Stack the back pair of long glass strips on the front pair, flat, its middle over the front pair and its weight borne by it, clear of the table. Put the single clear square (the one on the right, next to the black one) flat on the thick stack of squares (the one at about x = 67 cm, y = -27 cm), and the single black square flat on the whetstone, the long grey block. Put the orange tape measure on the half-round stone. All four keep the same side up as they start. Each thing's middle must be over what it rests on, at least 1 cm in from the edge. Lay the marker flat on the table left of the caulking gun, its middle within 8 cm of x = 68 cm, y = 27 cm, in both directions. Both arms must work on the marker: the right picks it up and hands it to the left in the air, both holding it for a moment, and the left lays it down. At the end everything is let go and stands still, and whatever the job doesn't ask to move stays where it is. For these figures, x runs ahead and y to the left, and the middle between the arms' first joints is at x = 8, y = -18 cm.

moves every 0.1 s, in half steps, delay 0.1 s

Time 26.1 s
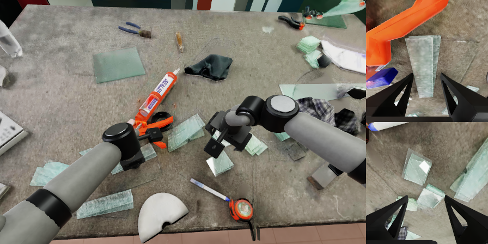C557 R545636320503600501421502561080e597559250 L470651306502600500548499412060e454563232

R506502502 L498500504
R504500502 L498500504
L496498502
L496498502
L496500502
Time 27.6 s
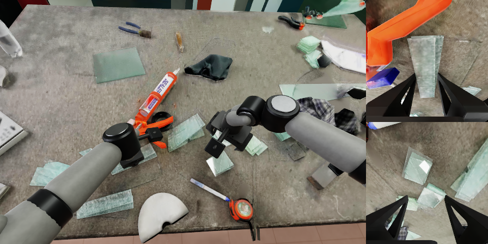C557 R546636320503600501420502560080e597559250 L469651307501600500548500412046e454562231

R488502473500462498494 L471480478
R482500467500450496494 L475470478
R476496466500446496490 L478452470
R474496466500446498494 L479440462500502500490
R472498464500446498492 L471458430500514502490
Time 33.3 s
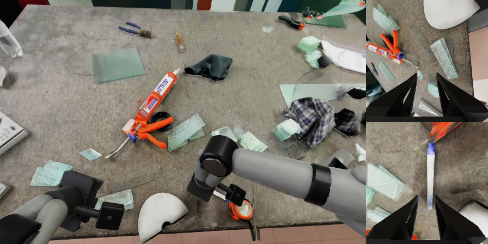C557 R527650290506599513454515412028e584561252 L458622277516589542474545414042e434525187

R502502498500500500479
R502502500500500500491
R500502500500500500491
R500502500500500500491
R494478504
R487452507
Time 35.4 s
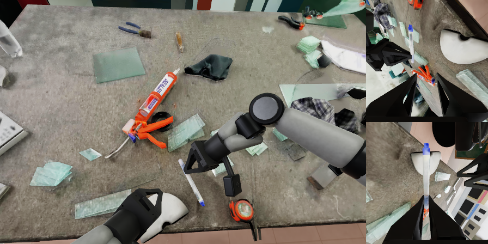C557 R512622290438574474435433465009e593556252 L497616272544566561444573461042e433530189

R491480507485518519492 L575488493522524496500
R494486506493510512492 L538492497512512497500e507506521
R496490506498504506492 L514496501504504498500e507496515
R500492506 L497494512
R498490506 L497490516
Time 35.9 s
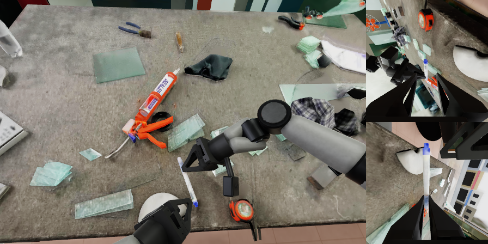C557 R511620290428564474440423479009e596559251 L511615269555558560442578478042e434534193

R498492506 L500498506
R496492504 L500498506
R498494504 L498498504
R498496502
R498496502
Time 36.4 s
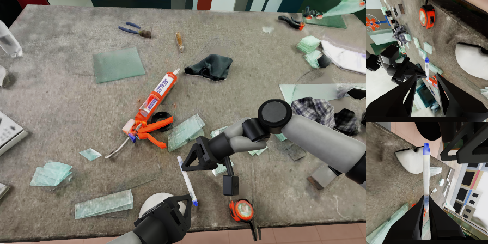C557 R510620291427563474440423479009e596559251 L511614270555557561442578479042e434534194

hold
hold
L511512515
L522526530
L530528528
L527524514
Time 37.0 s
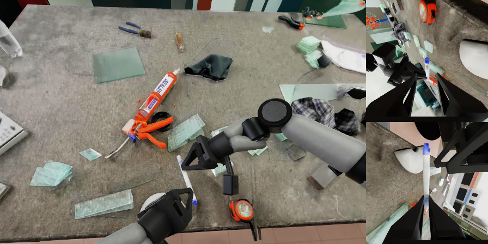C557 R510619291427563474440422479009e595558251 L512616274555556562442579480042e434538197

L519518511
L513516511
L510510505
L504506500
L502504498500500500460
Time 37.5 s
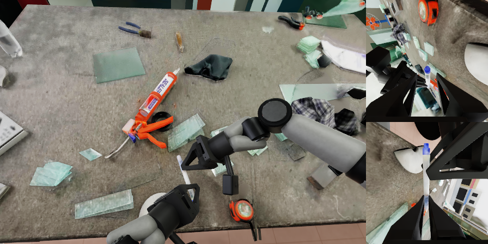C557 R510619291427563474440422479009e595558251 L516619277556556561442579480042e435543202

L502504498500500500460
L502502496500502500473e504494506
L504500496500502500489e504494506
L504500498500500500489
L504500498500500500489
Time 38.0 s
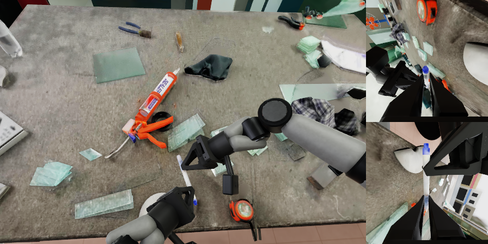C557 R510619291427563475440423479009e595558251 L515620277555556562442579480012e435542202

hold
hold
hold
hold
R500500500500500500537
R500500500500500500537
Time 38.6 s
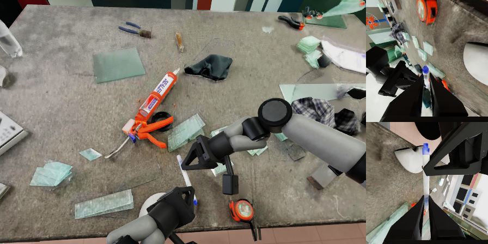C557 R510619291427563475440423479012e595558251 L515620277555556562442579480012e435542202

R500500500500500500529
R500500500500500500509
hold
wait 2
R520486505
R539470511
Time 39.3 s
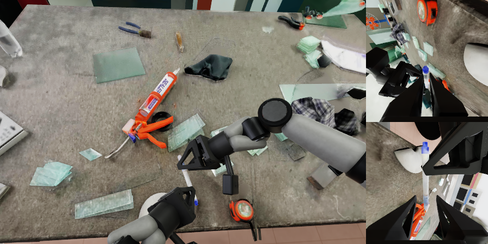C557 R510619291427563474440422479044e596558251 L516620277555556562442579480012e435542202

R564472506502502494500 L473502510496498506490
R576482497505504490500 L449504518493498512490
R576512479508506470512 L407506536490494521490
R572532473511512453512 L383508546488490529490
R575538461514510447516 L372506549488490531490
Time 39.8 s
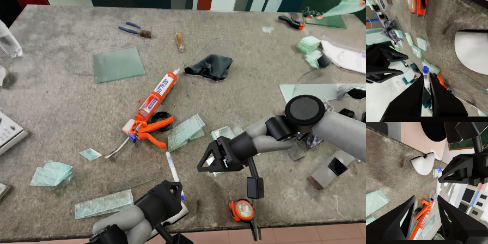C557 R525618288436573478430432479051e606549247 L504621281548565559435572475012e435538201

R581534460516510449511 L374506547488492529490
R591540456516512447516 L375508545488490529490
R591542454516512447511 L377508544486490531490
R585540456513510451515 L379506544486492529490
R581538458513510453510e524480472 L384504548488492527490
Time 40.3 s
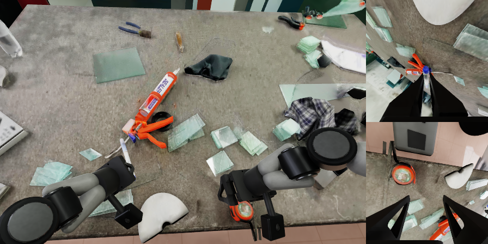C557 R545629275475596492406474480075e615535239 L472624292523581553421548462012e435533201

R564530466511510461510e519490479 L389506546486492527490
R548522471508506472506 L391508545486494529490
R527510488505504486500 L391510547483492537490
R512500499 L395514545481490543490
R506498506 L405530545486494527490
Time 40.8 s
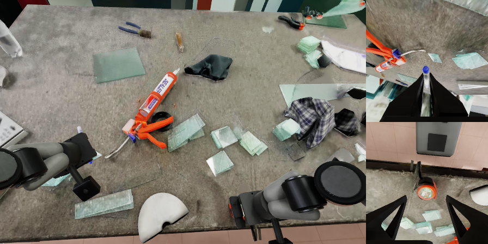C557 R556635268498600499401498485087e618533235 L440626303493590542415517449012e438536209

R504498504 L409544546493498512490
R504498502 L416574532494496506490
R504498502 L436598520490496505490
L475590516492498503490
L495572514
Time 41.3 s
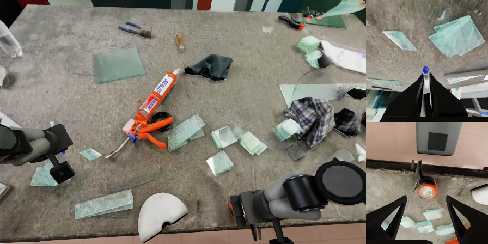C557 R557635268499600500401499485087e618532235 L415638313477591535417501444012e444548223

L505552508
L510542503
L508532499
L508526499
L506518498
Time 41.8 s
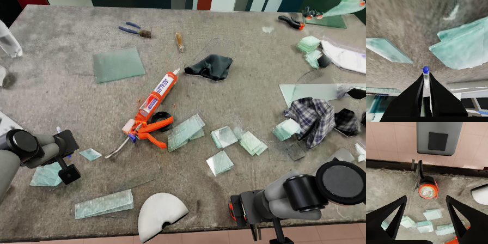C557 R557635268499600500401499485087e618532235 L414648315477591535417501444012e450557230

L506516498
L506512498
L508510497
L506506498
L502504498
